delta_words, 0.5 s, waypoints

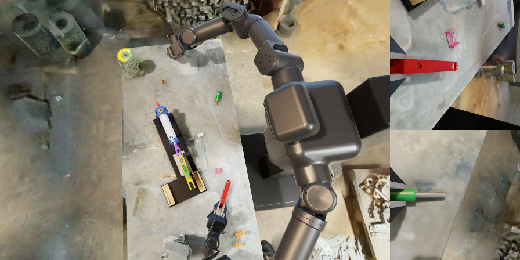R -125 1198 858, -18 91 36, 88 -1 47, 16. L 126 1189 13, 31 50 81, 94 0 -35, 18. Camera 1220, 0 95 31, 100 0 0

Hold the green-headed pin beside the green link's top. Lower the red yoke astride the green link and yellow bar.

R right 44 up 86 near 112 tipnear 7 ccw 9 tipleft 4 close 16 L left 8 up 111 away 15 tipnear 12 cw 1 tipleft 25 close 18
